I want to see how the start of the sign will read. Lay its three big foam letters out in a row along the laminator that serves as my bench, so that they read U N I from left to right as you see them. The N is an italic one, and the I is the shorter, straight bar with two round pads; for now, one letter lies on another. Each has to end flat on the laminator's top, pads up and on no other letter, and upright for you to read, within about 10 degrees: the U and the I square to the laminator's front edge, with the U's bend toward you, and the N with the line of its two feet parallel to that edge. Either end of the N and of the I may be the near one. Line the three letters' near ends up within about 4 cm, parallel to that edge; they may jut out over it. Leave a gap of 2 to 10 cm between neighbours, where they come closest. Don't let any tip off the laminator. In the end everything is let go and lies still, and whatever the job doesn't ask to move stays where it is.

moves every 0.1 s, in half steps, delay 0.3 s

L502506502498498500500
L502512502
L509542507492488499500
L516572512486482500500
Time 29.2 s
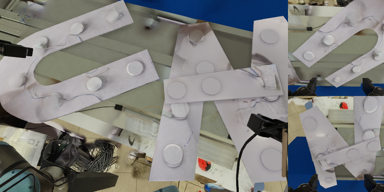C569 R563618272517587545406500535087 L401617329515588545406500533087

L528616522480472499500
L537652526476466500500
L544680531473462498500
L546698533471460499500
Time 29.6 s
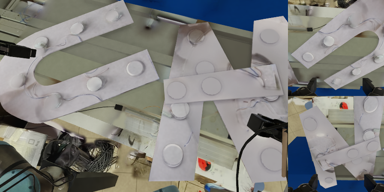C569 R563618272517587545406500535087 L402621330514589543404501529087

L548706535469460499500
L548710535469460499500
L550712534469458499500
L550714534469458499500
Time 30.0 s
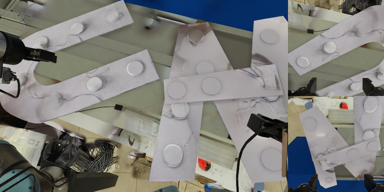C569 R563618272517587545406500535087 L407641334508593535401503514087

L548714535469458499500
L548714535469458499500
L546714533469458499500
L546712533470458501500
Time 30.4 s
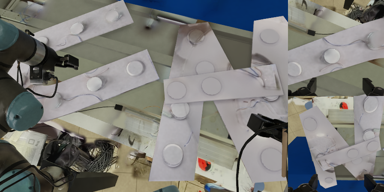C569 R563618272517587545406500535087 L413666338504597524400505497087

L543692529472460501500
L539672526472462501500
L528628520478470500500
L521590515484478499500
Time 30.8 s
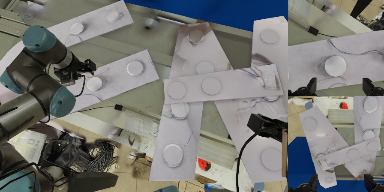C569 R563618272517587545406500535087 L419692343501599511402503479087

L512554510490486500500
L507530507496492499500
L505516503
L503508504
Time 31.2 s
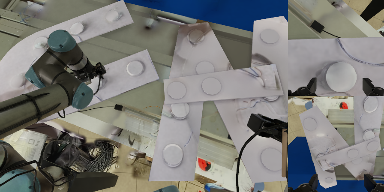C569 R563618272517587545406500535087 L423709345500600502406500466087

L500504502
hold
hold
hold
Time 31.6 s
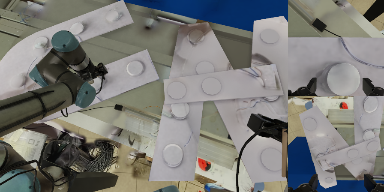C569 R563618272517587545406500535087 L424711345500600500407500464087

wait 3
L498502500
L498504500
L496504499
L496506499
L494506499
L494506499
L494506501
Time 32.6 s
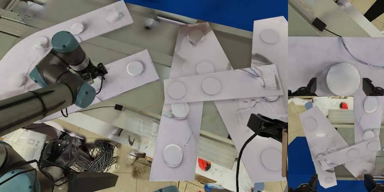C569 R563618272517587545406500535087 L423712346500600500407500463087

L496506501
L496506501
L496506499
L496506499
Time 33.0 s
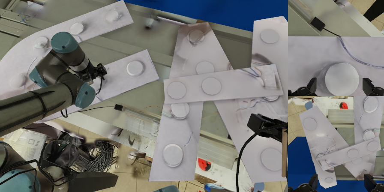C569 R563618272517587545406500535087 L422713345500600500407500463087

L494506499
L494506499
L494506501
L496506501
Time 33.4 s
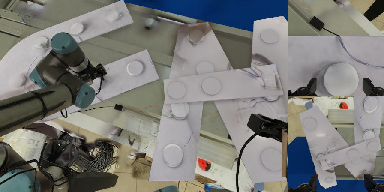C569 R563618272517587545406500535087 L422714345500600500407500463087

L496506501
L498506500
L498508500
L500508500
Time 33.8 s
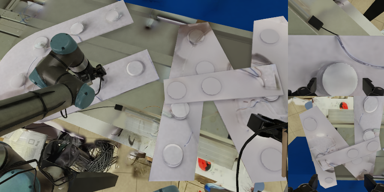C569 R563618272517587545406500535087 L421714345500600500407500463087

L500508500
L500508500
L500508500
L500508500
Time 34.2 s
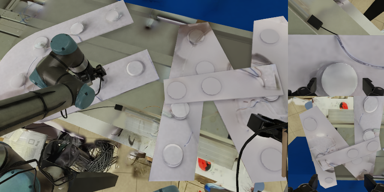C569 R563618272517587545406500535087 L421715345500600500407500463087

L500508500
L500508500
L500506500
L500506500
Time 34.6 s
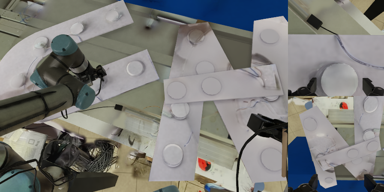C569 R563618272517587545406500535087 L421716345500600500407500463087

L500506500
L500506500
L500506500
L500506500
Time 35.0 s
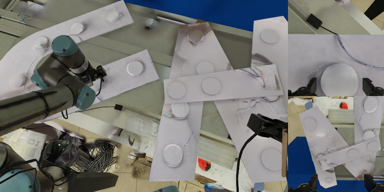C569 R563618272517587545406500535087 L421717345500600500407500463087

L500506500
L502506500
L502506500
L502506500
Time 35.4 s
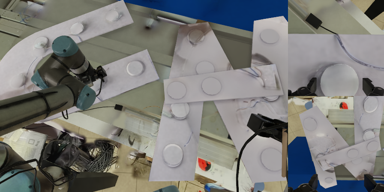C569 R563618272517587545406500535087 L421718345500600500407500463087

L502506500
L500506500
L500506500
L500506500
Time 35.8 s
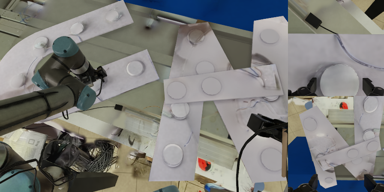C569 R563618272517587545406500535087 L421718345500600500407500463087

L502506500
L502506500
L502506500
L502506500
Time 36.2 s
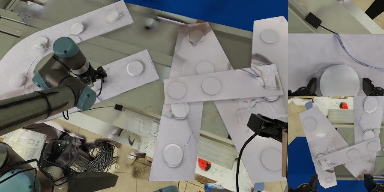C569 R563618272517587545406500535087 L421719345500600500407500463087

L500508500
L500508500
L500508500
L502506500
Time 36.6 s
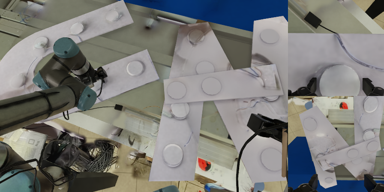C569 R563618272517587545406500535087 L421720345500600500407500463087

L502506500
L500500500
hold
L500498500
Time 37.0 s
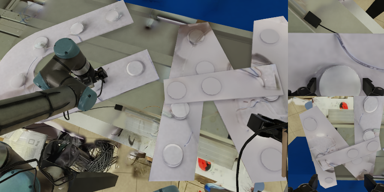C569 R563618272517587545406500535087 L421721345500600500407501463088

L500496498
L500494498
L500492498
L500494498
L500494500
L502490500
L502486500
L502488500500500500473
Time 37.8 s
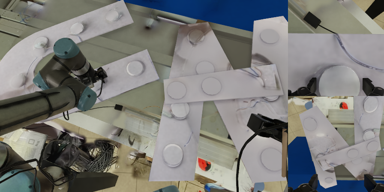C569 R563618272517587545406500535087 L421720345500600500407500463087

L502490502500500500473
L502492502500500500473
L502494502
L502496502500500500485
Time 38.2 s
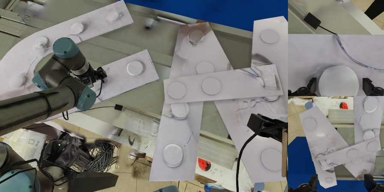C569 R563618272517587545406500535087 L420719345500600500407500463087

L500498502500500500488
L500498502502500500488
L500498502502500500488
hold
